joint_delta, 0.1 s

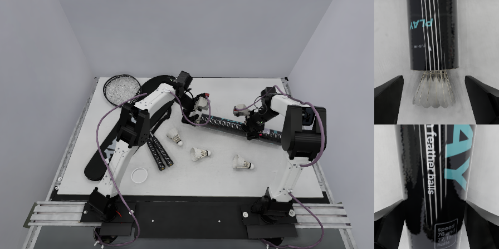R joints -7 112 75 -48 -26 -78, 367 -295 29, 11 42 -90, 97 -24 1, 68. L joints -30 146 132 -57 43 73, 439 -45 57, -12 -71 -70, -94 30 -14, 85. Camera -163 -7 854, 57 1 -82, 1 -100 -1

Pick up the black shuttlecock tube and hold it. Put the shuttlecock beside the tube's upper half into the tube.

R500500500500500500472 L511429484441500500501
